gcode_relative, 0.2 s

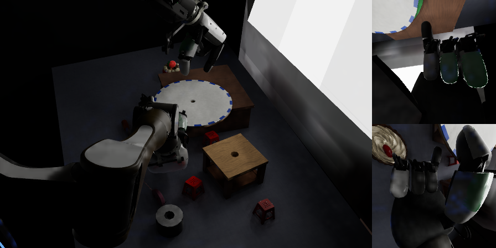R 419 55 89, 69 71 -16, 18 4 98, 35, tips 30 104 70, 32 43 75, 19 75 5, 35 73 -7, 50 72 -24. L 527 210 138, -2 -56 -83, 89 36 -27, 64, tips 37 -123 67, 38 -35 71, 19 -76 8, 34 -74 -5, 46 -74 -24. Camera 222 -608 667, 25 73 -64, 95 -32 0

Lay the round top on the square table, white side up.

T1 G91 G1 X5.0 Y4.6 Z0.3 A0.0 B0.1 C-0.1 S31.3
T1 M100 (thumb) 0.1 -1.0 -0.2
T2 G91 G1 X0.0 Y0.0 Z0.0 A0.0 B0.0 C0.0 S69.1
